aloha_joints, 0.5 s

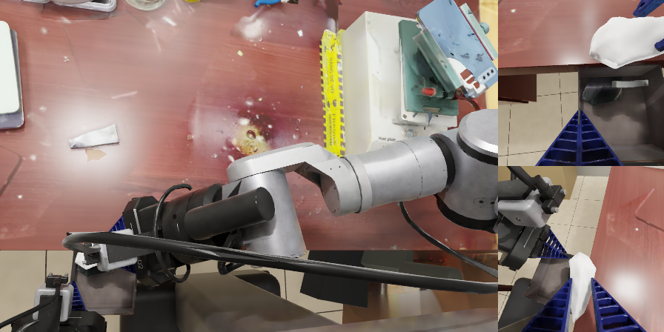R joints -61 -11 90 -93 -51 37 -91, 121 227 56, -20 68 -70, 97 21 -7, 27. L joints 59 26 -13 -112 15 4 92, 64 285 -26, 62 -6 -78, -9 -100 0, 2. Camera 154 199 710, 14 -29 -95, -4 -96 28
[1.028, 0.461, -0.235, -1.960, 0.259, 0.064, 1.602, 0.02, -1.062, -0.190, 1.566, -1.631, -0.897, 0.651, -1.581, 0.26]

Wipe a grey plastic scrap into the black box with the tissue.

[1.028, 0.461, -0.235, -1.960, 0.259, 0.064, 1.602, 0.00, -1.126, -0.199, 1.413, -1.241, -1.236, 0.560, -1.927, 0.16]
